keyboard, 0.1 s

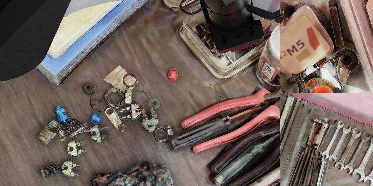R 257 503 80, 29 89 35, 77 0 -64, 98. L 131 780 422, 20 97 14, 25 9 -96, 16. Camera 819, -1 92 38, 100 1 0

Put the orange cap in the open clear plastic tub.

L> x6
